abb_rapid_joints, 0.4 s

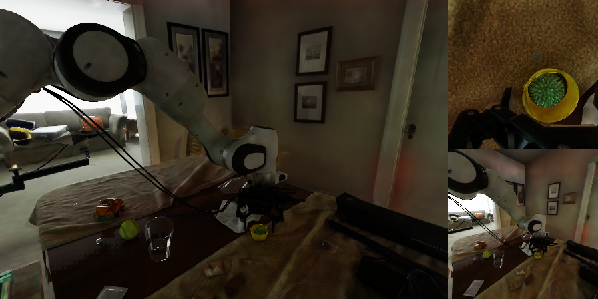R joints 1 51 -7 -86 7 135 -45, 699 -58 37, -2 0 -100, -62 79 1, 89. Camera 203 -467 487, 63 73 -26, 76 -65 -2
MoveAbsJ [1.0,50.6,-7.1,-86.2,6.8,134.7,-45.3], vmax, fine, tool0;
g_MoveTo 88.7;

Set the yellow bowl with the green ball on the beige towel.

MoveAbsJ [0.9,51.2,-7.0,-86.9,7.0,137.5,-45.5], vmax, fine, tool0;
g_MoveTo 89.0;
